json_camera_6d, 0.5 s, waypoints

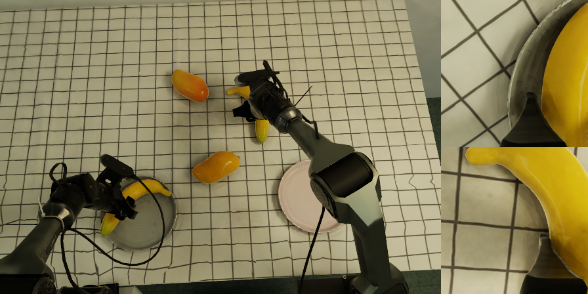R 107 -96 1046, 5 3 100, 98 -18 -5, 35. L -239 134 952, 17 22 96, 84 47 -25, 49. Camera 972, 0 -33 -94
{"right": {"position": [0.107, -0.096, 1.046], "rotation": [-0.176, -0.984, 0.037, 0.983, -0.178, -0.046], "gripper": 0.035}, "left": {"position": [-0.239, 0.134, 0.952], "rotation": [0.509, -0.854, 0.107, 0.845, 0.471, -0.253], "gripper": 0.049}}

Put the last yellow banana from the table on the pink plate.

{"right": {"position": [0.137, -0.083, 0.971], "rotation": [-0.099, -0.994, 0.038, 0.995, -0.100, -0.024], "gripper": 0.000}, "left": {"position": [-0.202, 0.099, 0.897], "rotation": [0.584, -0.808, 0.085, 0.794, 0.546, -0.265], "gripper": 0.051}}
